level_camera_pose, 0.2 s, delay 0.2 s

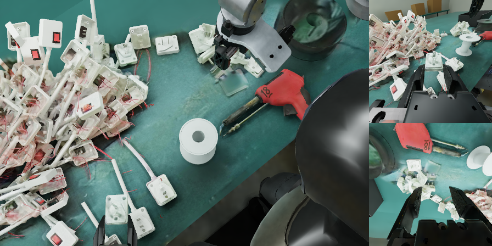R 78 656 357, 0 100 2, -66 2 -75, 55. L -113 688 77, -7 29 95, 99 12 3, 34. Camera 770, -1 94 33, 100 1 0
R519664339500600502434502425055 L472672269493529595599512503034

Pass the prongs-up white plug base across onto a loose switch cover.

R524668342501600501435502424055 L471674263478532592598506521024
